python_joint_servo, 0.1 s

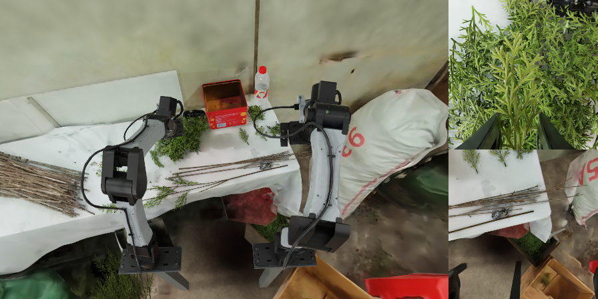R joints -13 77 98 -85 -6 -11, 273 -273 309, 46 1 -89, -1 -100 -1, 98. L joints -11 109 84 -32 -9 -19, 479 171 117, 55 6 -83, 18 -98 5, 29. Camera -192 -45 938, 57 1 -82, -3 -100 -3
right.servo_j([-0.224, 1.347, 1.718, -1.479, -0.107, -0.185])
right.gripper.move(0.098)
left.servo_j([-0.183, 1.908, 1.458, -0.556, -0.158, -0.327])
left.gripper.move(0.029)

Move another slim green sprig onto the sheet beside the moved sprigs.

left.servo_j([-0.073, 1.892, 1.491, -0.591, -0.054, -0.166])
left.gripper.move(0.000)
